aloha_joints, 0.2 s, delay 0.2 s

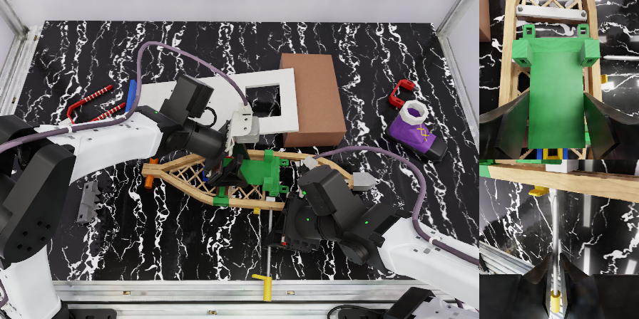R joints 39 72 27 -11 -14 51, 162 -88 34, 27 51 -82, -6 -84 -54, 6. L joints -34 115 70 -10 52 39, 302 -32 55, -14 -85 -51, -99 8 13, 58. Camera -10 -11 724, 45 -1 -89, 0 -100 1
[-0.586, 2.009, 1.224, -0.180, 0.913, 0.688, 0.68, 0.676, 1.257, 0.463, -0.198, -0.244, 0.892, 0.07]

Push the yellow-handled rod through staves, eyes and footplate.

[-0.579, 2.040, 1.247, -0.188, 0.911, 0.705, 0.52, 0.676, 1.257, 0.463, -0.198, -0.244, 0.892, 0.00]
